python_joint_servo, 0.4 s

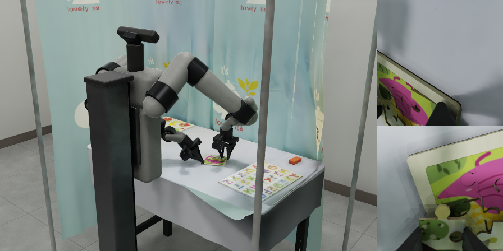R joints -39 35 -51 -89 -61 -62 -65, 410 -97 23, -1 1 -100, -22 98 1, 27. L joints -9 51 -60 -127 -71 5 -36, 326 -35 13, 37 -55 -75, -40 63 -67, 0. Camera -1057 -1129 822, 72 61 -34, 65 -76 0
right.servo_j([-0.686, 0.602, -0.885, -1.555, -1.067, -1.085, -1.127])
right.gripper.move(0.027)
left.servo_j([-0.153, 0.892, -1.054, -2.214, -1.238, 0.080, -0.634])
left.gripper.move(0.000)

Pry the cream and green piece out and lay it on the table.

right.servo_j([-0.760, 0.549, -0.816, -1.396, -1.038, -1.185, -1.126])
right.gripper.move(0.022)
left.servo_j([-0.145, 0.905, -1.063, -2.194, -1.232, 0.071, -0.649])
